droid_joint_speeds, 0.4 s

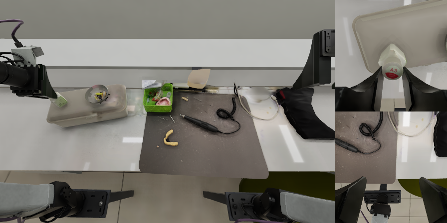R joints -12 85 109 -86 -5 -11, 276 -359 311, 48 -1 -88, 0 -100 1, 87. L joints 23 93 83 -55 11 20, 338 433 170, 46 -1 -89, 1 -100 2, 30. Camera 55 -5 558, 49 2 -87, 2 -100 -1

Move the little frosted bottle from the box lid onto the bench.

[0.00, 0.00, 0.00, 0.00, 0.00, 0.00, 0.00, -0.01, 0.00, 0.00, 0.00, 0.00, 0.01, 0.83]
